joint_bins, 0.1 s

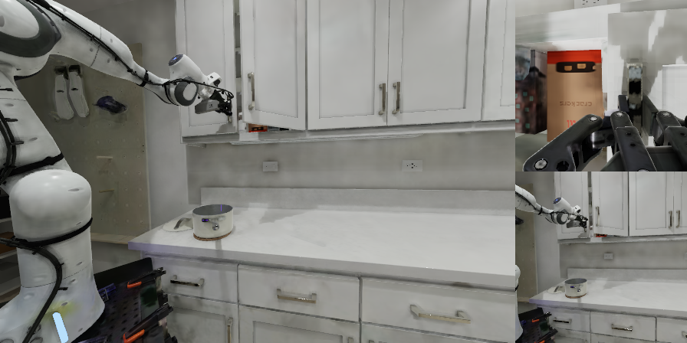R joints 18 -22 3 -120 19 168 -20, 590 220 628, 85 40 -35, -42 91 0, 14. Camera 153 -599 350, 61 79 -5, 79 -61 -2

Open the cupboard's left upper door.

123 119 132 121 126 126 133 0
